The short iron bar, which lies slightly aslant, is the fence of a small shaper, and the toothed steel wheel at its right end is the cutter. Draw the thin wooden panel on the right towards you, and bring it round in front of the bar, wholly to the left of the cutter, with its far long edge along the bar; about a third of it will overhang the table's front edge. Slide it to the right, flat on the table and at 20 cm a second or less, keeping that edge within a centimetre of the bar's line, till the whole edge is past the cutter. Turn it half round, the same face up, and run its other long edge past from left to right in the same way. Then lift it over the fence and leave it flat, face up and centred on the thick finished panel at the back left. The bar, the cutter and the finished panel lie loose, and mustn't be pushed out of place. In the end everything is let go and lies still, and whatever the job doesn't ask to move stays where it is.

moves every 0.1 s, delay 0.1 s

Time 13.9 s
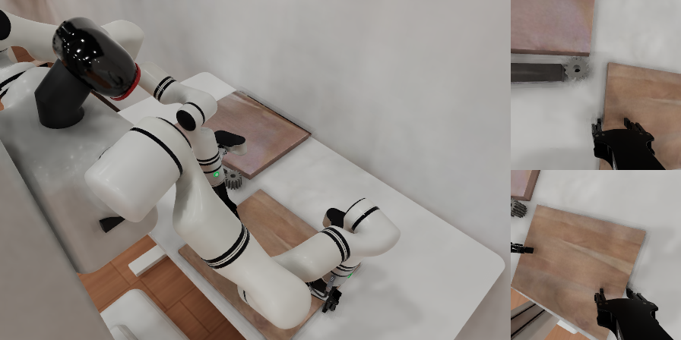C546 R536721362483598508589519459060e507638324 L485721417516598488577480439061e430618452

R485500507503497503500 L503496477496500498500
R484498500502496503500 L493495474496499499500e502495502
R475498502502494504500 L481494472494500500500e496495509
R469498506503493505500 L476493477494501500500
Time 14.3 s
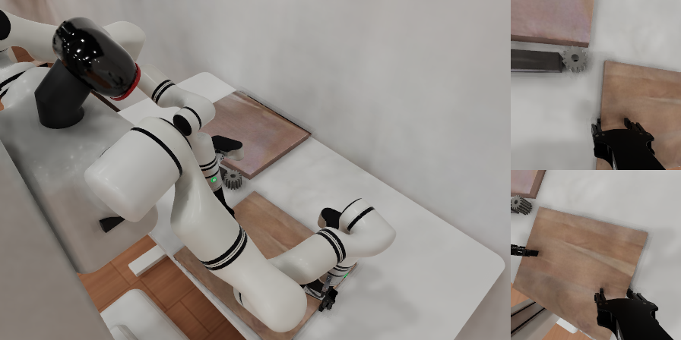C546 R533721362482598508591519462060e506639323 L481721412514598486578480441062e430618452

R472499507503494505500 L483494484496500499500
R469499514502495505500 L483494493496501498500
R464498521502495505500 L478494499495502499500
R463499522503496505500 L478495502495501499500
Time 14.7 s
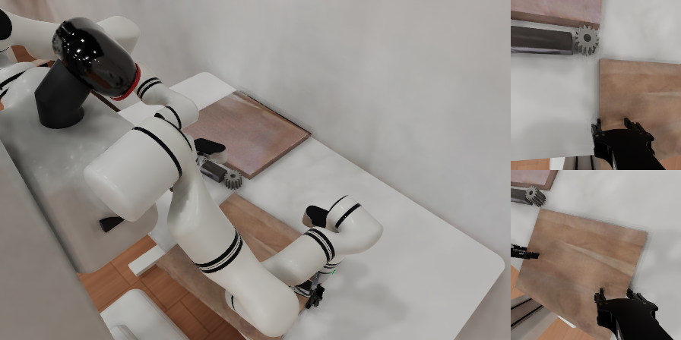C546 R525720364479597507593522469060e503641323 L469721409511598483578481440062e425618457

R465499522503498504500 L482495505495503498500e471506518
R463499524502498504500 L482495509494504499500e468506518
R462498526502498505500 L481495512495503500500
R462498527503499505500 L482494512495502499500
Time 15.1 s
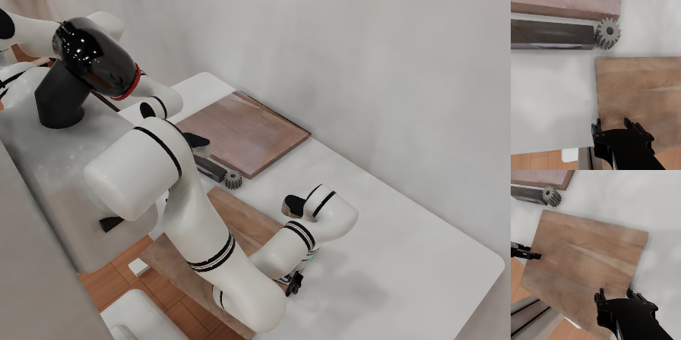C546 R513720371476597507593525472060e498644326 L457721415507597479575481437062e414618465

R463497529503499504500 L482495513496503498500
R463497528503498504500 L483495514496502498500e468500512
R463497527502498503500 L483495513496501497500e465501510
R462497529502499503500 L481496513497500497500
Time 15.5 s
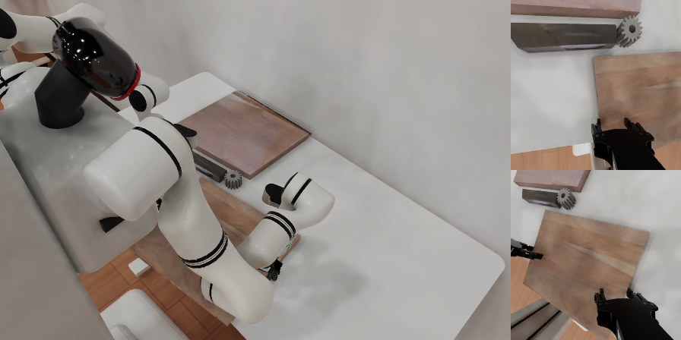C546 R502720379474596508592527472060e494647330 L445720424504597476572481433062e403617471

R462497529503498503500e497502507 L482496514498500498500
R463497529503498502500e501500505 L484495514498499497500
R464496529503499502500 L484495514497499496500e465496504
R464496529503499503500 L483496513497499497500e465497502
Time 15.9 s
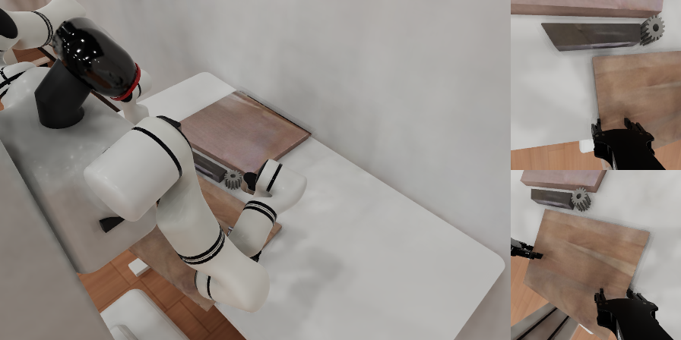C546 R489720388474596507592527471060e491648334 L432720434504597475571480432062e389613474

R463496531503498503500 L482497514498498498500
R462496531503499502500e500500514 L481496514498499497500
R462496530503499502500e503499513 L483496515499498496500
R463495529504498503500 L483496515499498497500
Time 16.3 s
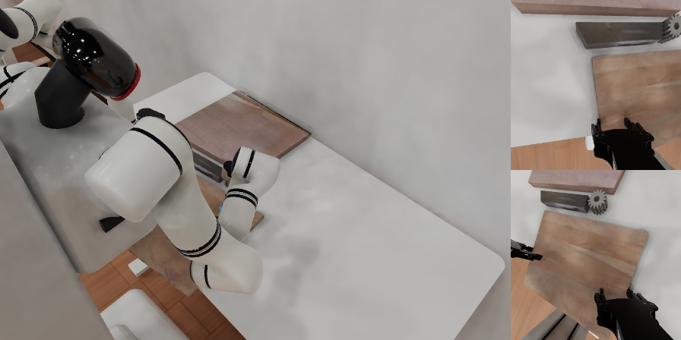C546 R479720396474596507592527471060e489649340 L422720441503597475571481433062e377611475

R462495529503499503500 L482497515498499497500
R461495530503499503500 L482498516499498497500e474492495
R460494531504499503500e500497520 L482498516499497498500e475493494
R461494530504499502500e509494521 L480498515499498498500
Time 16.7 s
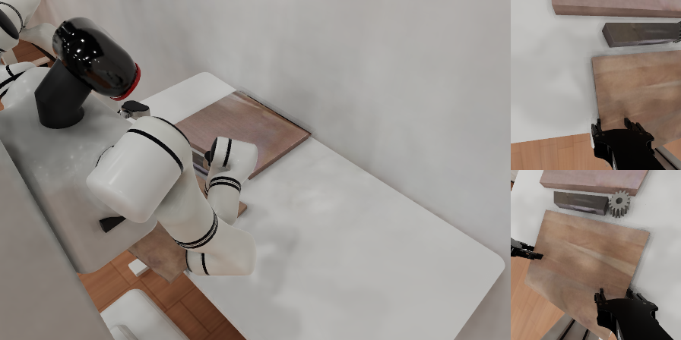C546 R467720405474596508592527471060e487649347 L411720450503597476571480432062e367606474

R464494527504498503500 L484498513499498498500
R466494528503499503500 L486497514499497498500
R464494529503500503500e511488530 L485498517499498497500
R472493523504498503500 L492498509499498498500
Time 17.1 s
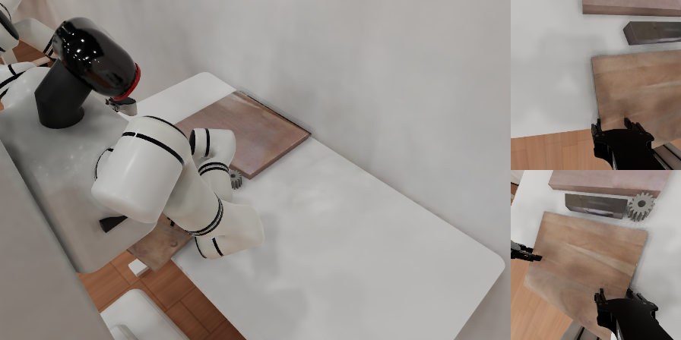C546 R457720413474596508592527471060e490646355 L400720457503597476571481432062e360603472

R477493521503498503500 L497498507498497498500
R477495522502500503500 L498498508498499497500
R474493521503499504500 L496499509
R478494519503499503500 L498498505
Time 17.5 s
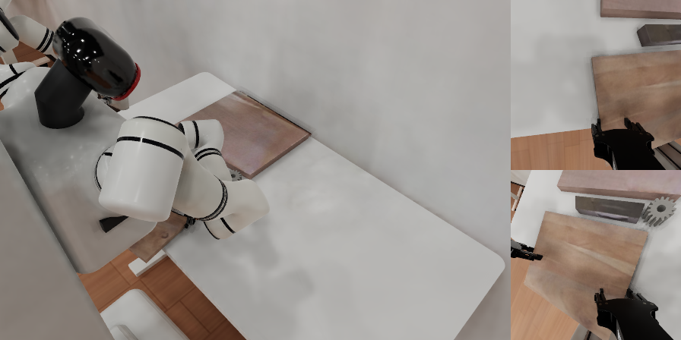C546 R451720418474596508592528471060e492642363 L394720463503597476571481433062e356601471

R480495518503499503500e504489518 L501498504
R480494517503499503500 L501498504
R483493516503500503500 L503498502
R483494513503500504500 L505498500
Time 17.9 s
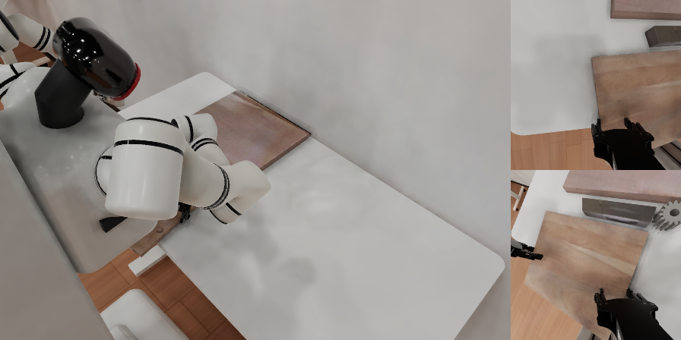C546 R448720422474596508592527472060e494639369 L390720467503597476572481433062e355601470

R483494513502500504500e504490512 L504499500
R483495512502500503500e505488515 L505499500
R485494514503499503500 L505499500
R486494513503500503500 L506498498
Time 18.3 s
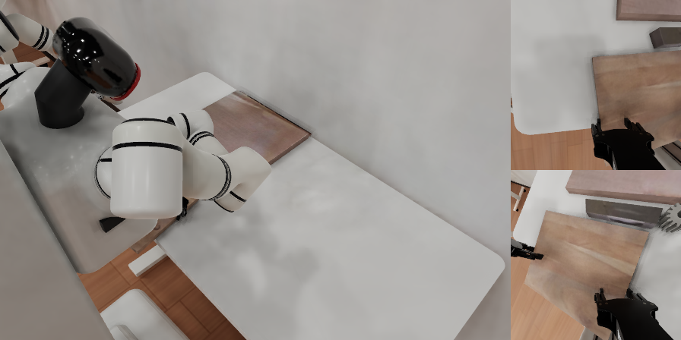C546 R445720425474596508592528472060e494635373 L388720469503597476572481433062e354601470

R487494510502500503500 L508498496
R487494508502500503500e502495505 L509498495
R488494507503500504500e503495504 L510498495
R489494508503500504500 L510498495
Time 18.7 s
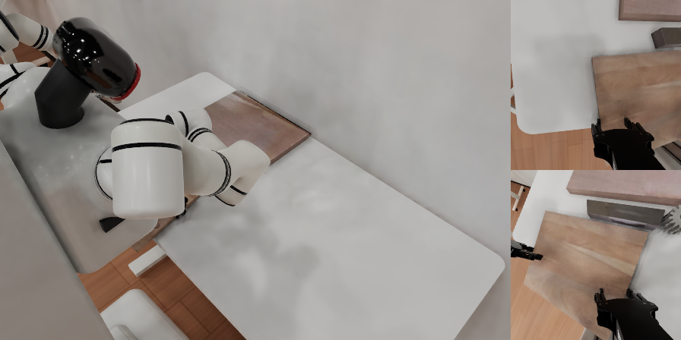C546 R445720426474596508592527472060e494634375 L387720470503597476572481433062e354601470

R489494508503500503500 L510498495
R488495507502500503500 L510499495
R488495507502500503500 L510499495
R488494507502500504500 L510498494
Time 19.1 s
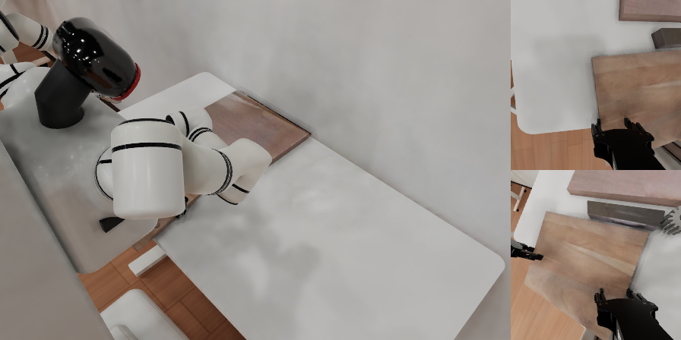C546 R445720426474596508592527472060e495633375 L387720470503597476572481433062e354601470

R488494507502500504500 L510498494
R489494507502500504500 L510498494
R489495507503500503500 L510498494
R489495507503501503500 L510498494
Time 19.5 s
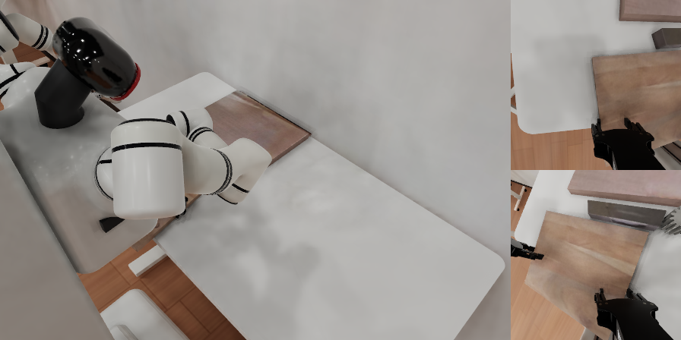C546 R445720426474596508592528473060e495633375 L387720470503597476572481433062e354601470

R489495507502500503500 L510498494
R489495507502500503500 L511498494
R489494507502500503500 L510498494
R488494506502500504500 L510498494
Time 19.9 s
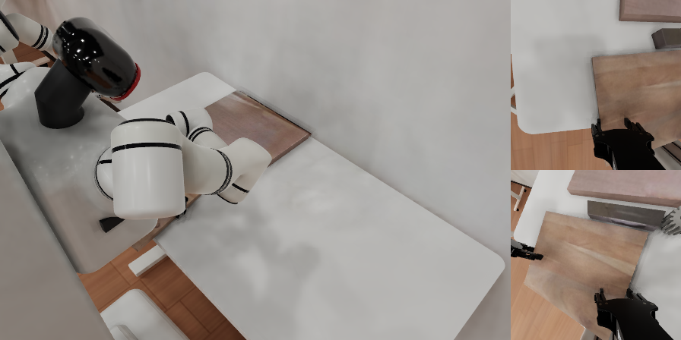C546 R445720426474596508592527472060e495633376 L387720470503597476572481433062e354601470

R488494506502500504500 L510498494
R491495508502501504500 L513499496
R494495510502501503500 L516499498
R498496506503501503500 L521499493498500498500
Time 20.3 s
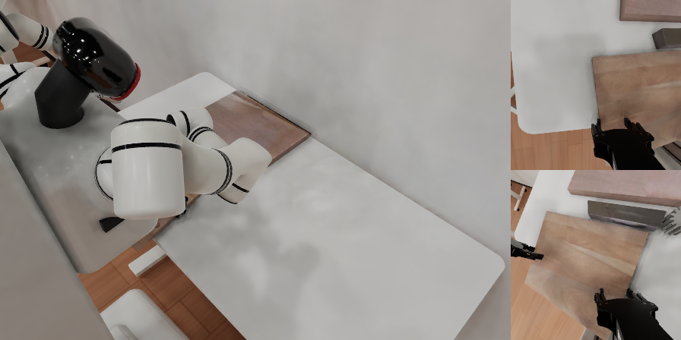C546 R445720426473596508592528472060e496633375 L388720470503597476572481433062e355601470

R501496500503500503500e517492498 L524499488498500497500
R509496493502500503500e524490493 L530499480498500497500
R517495490502500503500 L537500474498500497500
R520496488502501503500 L540499473499502496500
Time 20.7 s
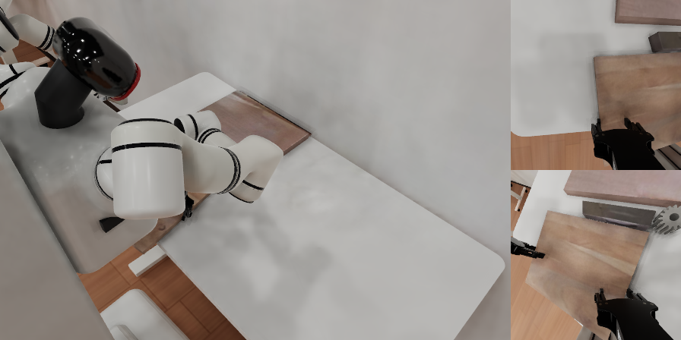C546 R450720423473596508592528473060e502631373 L393721467503597475574482435063e358602471

R517496487502501503500 L540498474499502496500
R517496487502501503500 L539497474498501496500
R517496487502501503500 L540497474498501496500
R518497487502501503500 L540498473499502496500
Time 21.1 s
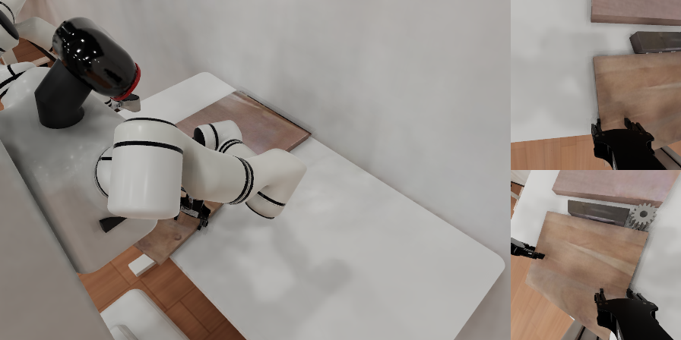C546 R461720415473596509592528473060e511630364 L404721460503597475574481435063e363604473

R518497487502501503500 L540497473499502496500
R518497487502501503500 L541497472498502496500
R518497487502501502500 L540497472498502496500
R518497487502501502500 L539496471498501496500
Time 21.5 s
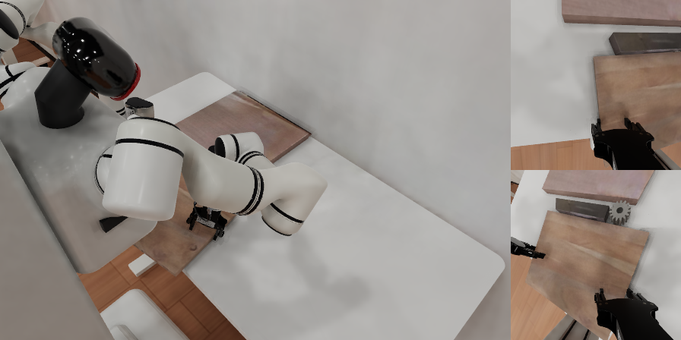C546 R473720406473596509592528473060e518628353 L416721451503597476573482435063e372608475

R518496487502500503500 L539496470498501496500
R518496487502501503500 L539496470498502496500
R519497488502502502500 L539496470497502496500
R518497488502502503500 L538496470497502496500
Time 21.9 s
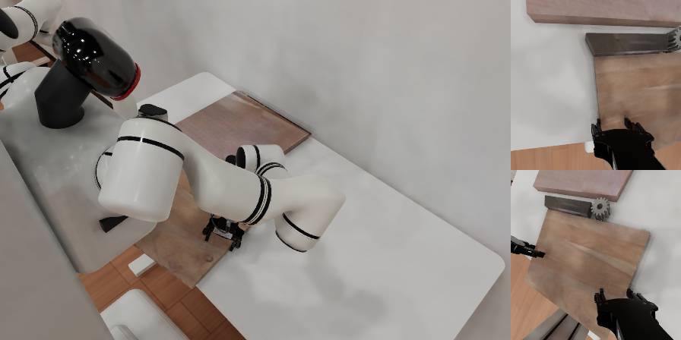C546 R483720399473596508592528474060e522625345 L426721444503597476573481435063e380611475

R518497488502501503500e503498476 L539496471498501496500
R518497488502502502500e501499476 L539496471498501496500
R517497487501502502500 L539496470497501496500
R517497486501501503500 L539495470497501496500
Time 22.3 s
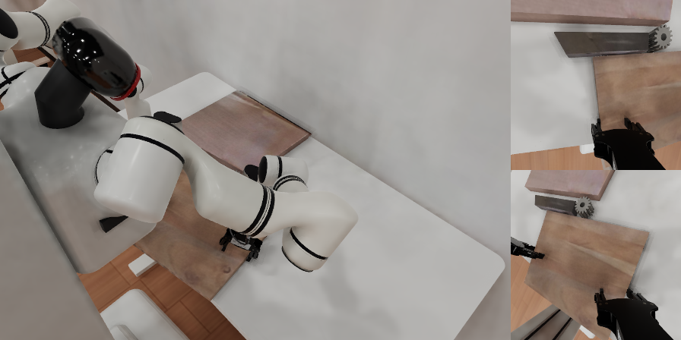C546 R493720392474596509593528474060e524623336 L436721436503597476573481435063e390615474

R519497487502502503500 L539495470498501496500
R519498488502502502500 L539495470498501496500
R519498488502502502500 L538495470497501496500
R519498488502502502500 L538495470497501496500
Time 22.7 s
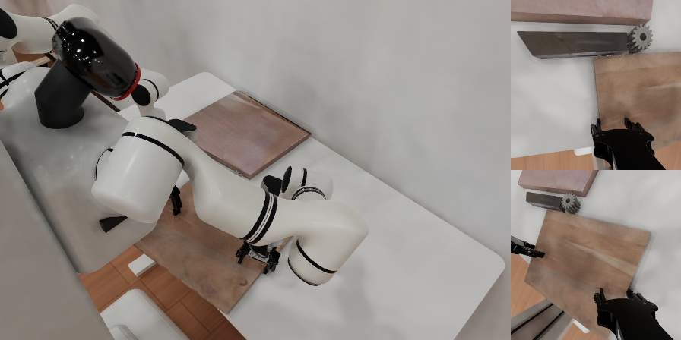C546 R504720383473596508593528475060e526619328 L447721428503597476573481435063e402618470

R519498487501502502500 L538495469497501497500
R519498487501502502500 L538495468497501497500
R519498486501502502500e497500488 L537494467497500496500
R517498486501501503500e496502489 L536494468497500497500
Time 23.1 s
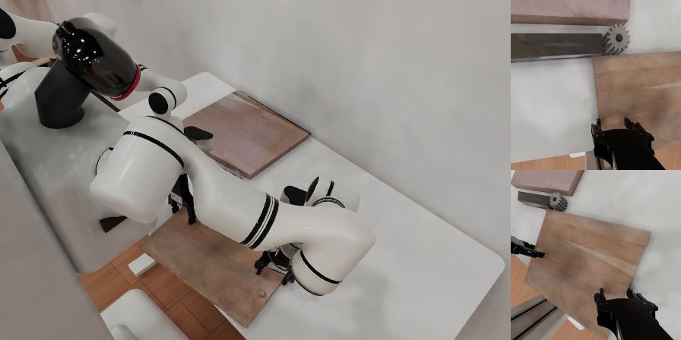C546 R515720376474596508593528474060e526617323 L458721420503597476573481435063e412620465

R514499487501501503500 L534495471497501497500
R506498494501502503500 L525495477497501497500
R504498496502502503500 L522495478497500497500
R504498497502501503500 L523495479498500497500
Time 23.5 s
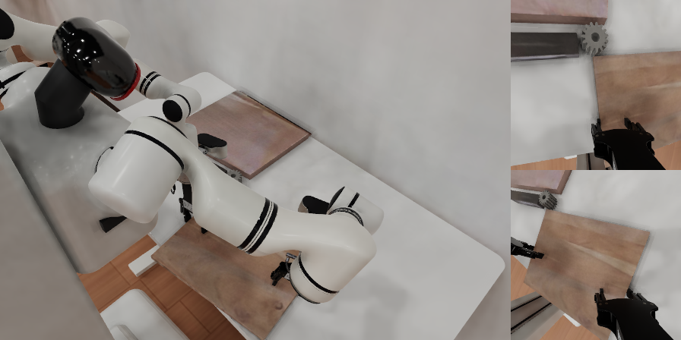C546 R523720370473596508592528474060e525616321 L466721414503597476573481434063e421621459

R505499496 L524495478497500497500
R502498498 L520495480497500497500
R498498502 L516495484497500497500
R497498503 L515495485497500497500
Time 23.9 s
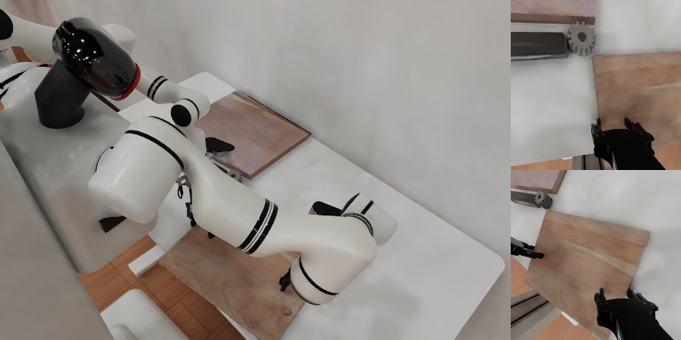C546 R528721366473596508592528473060e525616320 L471721410503597476573481434063e425622455

R497498503 L516495486497500497500
R498498502 L516495485497500496500
R498498502 L516495485497500497500
R498498502 L516495485498500497500e510494494
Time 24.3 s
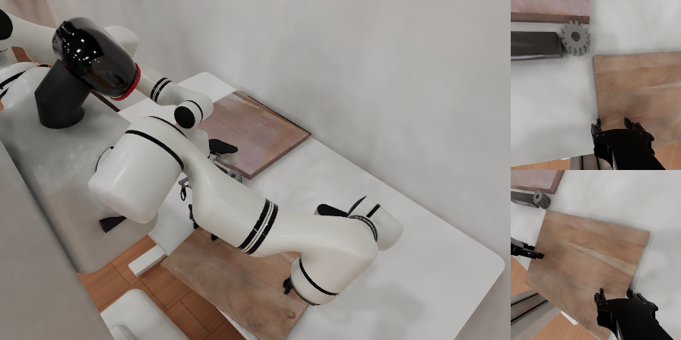C546 R530721364473596508592528473060e525616320 L473721409503597475573481434063e427621453

R497498503 L515495485498500497500e509493495
R495498505 L512495487497500497500
R493498507 L511496490497500496500
R492498507 L510496490497500496500
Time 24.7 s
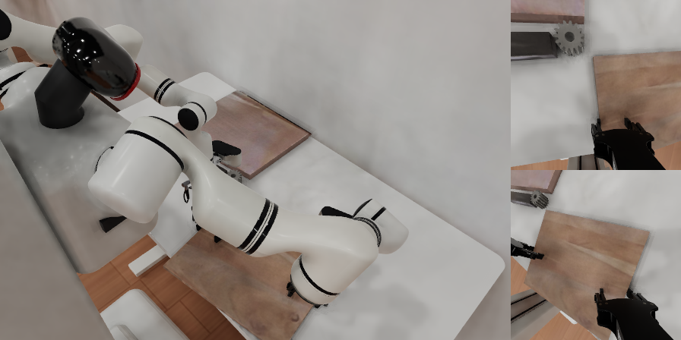C546 R531721363473596508592528473060e525616320 L474721407503597476573481434063e429620452

R492498507 L510495490497500497500
R492498508 L510495490497500497500
R492498508 L510495490497500497500
R492498507 L510495490498500497500
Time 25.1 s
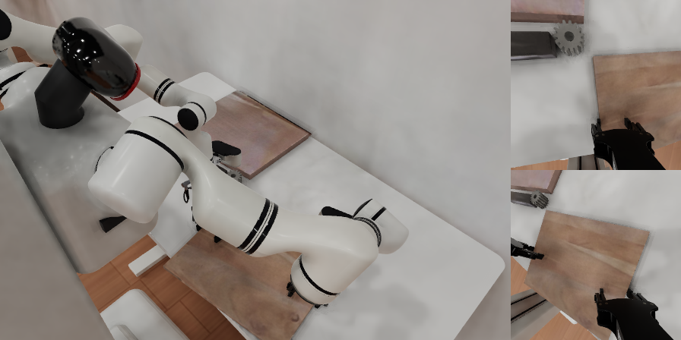C546 R531721363473596508592528473060e525616320 L474721407503597475573481434063e429620452

R492498507 L510495490498500497500
R492498508 L510496490497500497500
R492498508 L509496490497500497500
R492498508 L509495490497499497500
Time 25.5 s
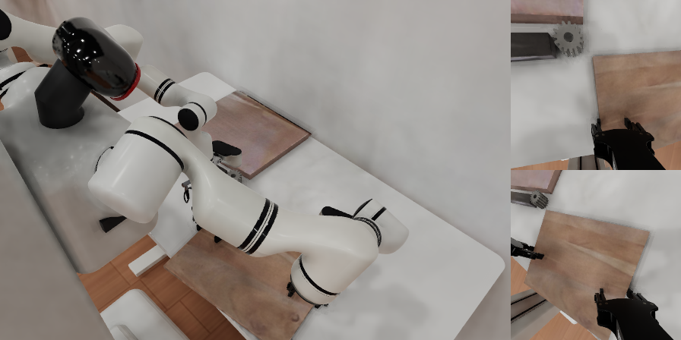C546 R532721363473596508592528473060e525616320 L474721407503597476573481434063e429620451

R491498508 L509495490497499497500
R491498508 L510496491497500497500
R491498508 L510496491498500497500
R491498508 L510495491498499497500
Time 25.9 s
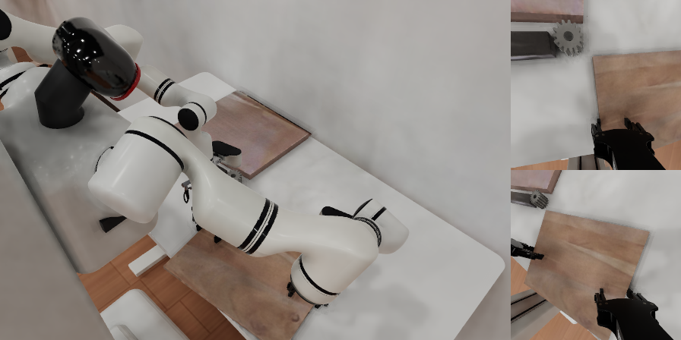C546 R532721363473596508592528473060e525616320 L474721407503597475573481435063e429620451

R492498508 L510495491498500497500
R492498508 L509495490497501497500
R491498508 L509496490497500497500
R491498508 L509496490497499497500
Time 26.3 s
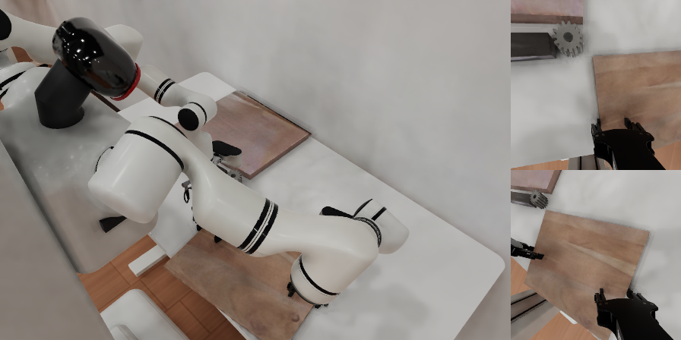C546 R532721363473596508592528473060e525616320 L474721407503597476573481434063e429620451

R491498508 L509495491497500497500
R491498508 L510495491497500497500
R484498503501506502500 L511495496499503495500
R477497499500513502500 L513495501501506493500
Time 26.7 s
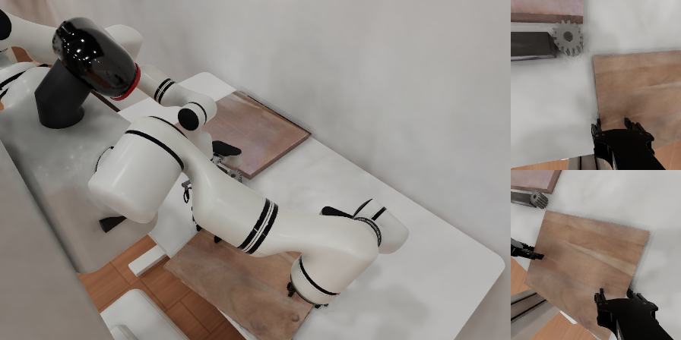C546 R531720363474596509591527469060e524615317 L474721408503597476571481433063e429620452

R470497491499518502500 L519495504502509491500
R468498487499521502500 L525495505503511490500
R467499488499522502500 L529495504503513489500
R467499491499523502500 L530495503502514488500
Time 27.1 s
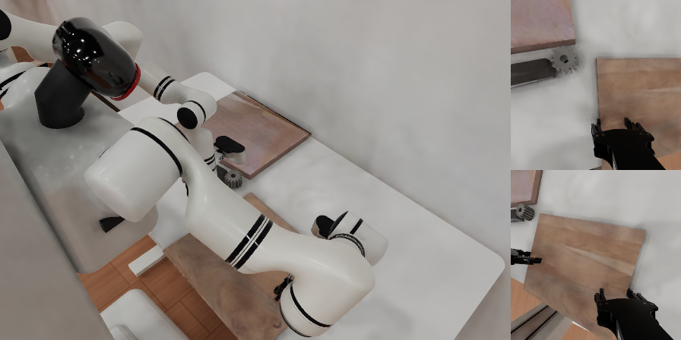C546 R522720357477597511580526445060e521613307 L478721413507598482560482422063e430619452

R469498497500523502500 L531495501501515488500
R470497501500523502500 L532495500501516488500
R470497504501522503500 L533495498501516488500e507494496
R471498506502522503500e474510481 L532496495500517489500e507496495
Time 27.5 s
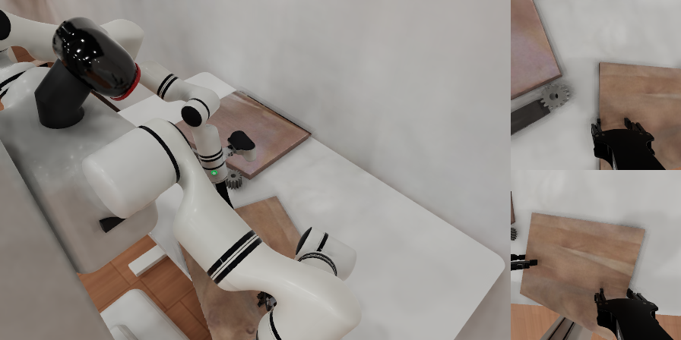C546 R511720352480597514555523420060e514612298 L487721419516598486537481409063e431617452

R471498510501523502500e472514483 L533495493499518489500
R470498512501523503500 L531496491498518489500
R471497513502522503500 L530497487497518490500
R474497516502523502500 L528498485497518490500
